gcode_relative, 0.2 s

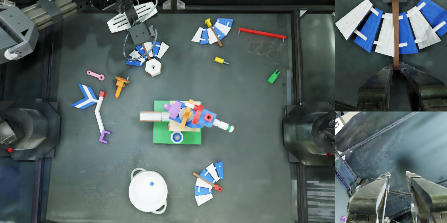R -235 -86 388, -19 97 16, 45 -6 89, 20. L 321 108 17, -22 -11 -97, -43 90 0, 8. Camera 2 -4 694, 9 2 -100, 1 -100 -2

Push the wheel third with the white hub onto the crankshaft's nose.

T1 G91 G1 X0.0 Y0.0 Z0.0 A0.0 B0.0 C0.0 S20.6
T2 G91 G1 X0.3 Y-0.3 Z-0.4 A-0.2 B0.5 C0.2 S3.0
